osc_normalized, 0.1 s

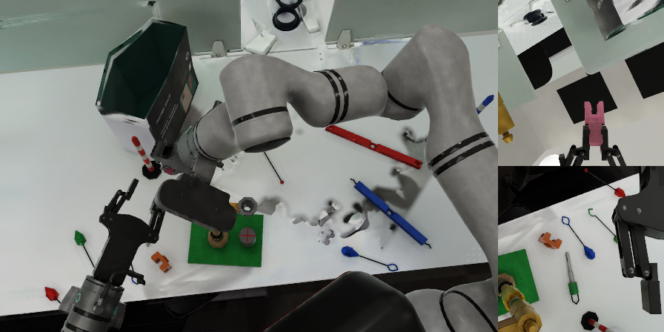R 411 3 332, 37 25 -89, 70 56 45, 14. L 382 62 361, 58 -81 9, 71 55 45, 36. Camera 124 49 1017, 30 -20 -93, -57 -82 0

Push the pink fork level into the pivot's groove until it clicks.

[-0.010, 0.011, 0.005, 0.008, 0.003, -0.007, 1.00, 0.000, 0.000, 0.000, 0.000, 0.000, 0.000, -0.14]
